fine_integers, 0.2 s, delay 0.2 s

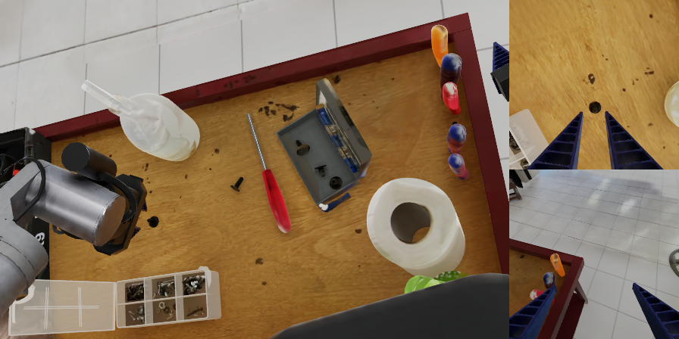R 439 -220 166, 81 12 -58, 15 -99 0, 103. L 436 423 46, 19 28 -94, 82 -57 0, 31. Camera 131 -71 860, 34 30 -89, -24 -89 -39
43863,-21969,16591,-27276,-2095,-14081,10340,43612,42302,4630,-26097,-13630,-4569,3074

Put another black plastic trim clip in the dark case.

43863,-21969,16591,-27276,-2095,-14081,10340,43616,42144,3681,-26140,-13539,-4574,3118
